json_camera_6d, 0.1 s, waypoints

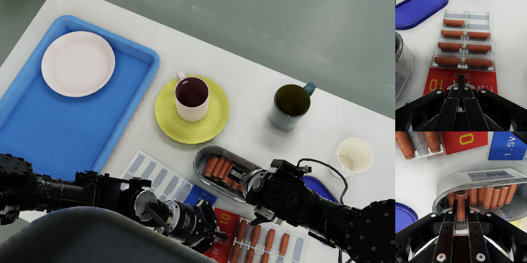R 119 118 971, -6 5 100, -86 -50 -3, 13. L 51 234 959, 69 38 62, -23 92 -32, 0. Camera 1000, 0 -33 -95
{"right": {"position": [0.119, 0.118, 0.971], "rotation": [-0.502, 0.862, -0.069, -0.863, -0.504, -0.028], "gripper": 0.013}, "left": {"position": [0.051, 0.234, 0.959], "rotation": [0.689, -0.079, -0.721, -0.228, 0.920, -0.318], "gripper": 0.000}}

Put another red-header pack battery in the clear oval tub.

{"right": {"position": [0.119, 0.117, 0.967], "rotation": [-0.500, 0.863, -0.070, -0.864, -0.503, -0.029], "gripper": 0.024}, "left": {"position": [0.052, 0.233, 0.959], "rotation": [0.690, -0.080, -0.720, -0.226, 0.920, -0.319], "gripper": 0.000}}
